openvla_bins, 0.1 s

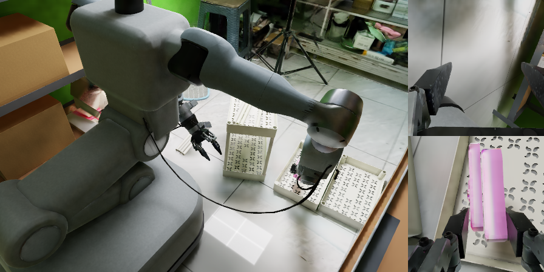R 400 162 1238, 13 22 97, 92 34 -20, 36. L 43 82 1180, 58 81 9, 62 -38 -69, 72. Camera 1054, 0 -74 -67

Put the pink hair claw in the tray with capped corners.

137 128 133 124 133 123 0 128 128 128 128 128 128 181
